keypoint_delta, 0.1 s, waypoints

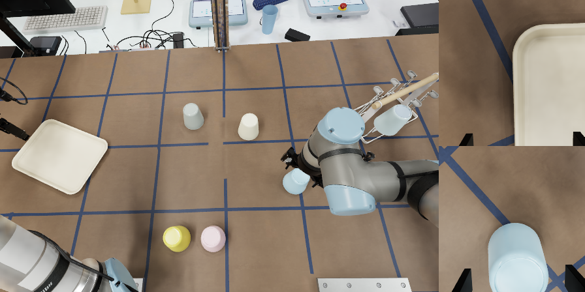R 213 719 222, 0 100 0, 78 0 -63, 88. L -762 728 395, 0 100 1, 92 0 -39, 87. Camera 795, -5 91 42, 100 5 0

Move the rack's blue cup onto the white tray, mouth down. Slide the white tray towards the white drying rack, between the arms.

R529459519496499488502499512 L498500500507498498499500502
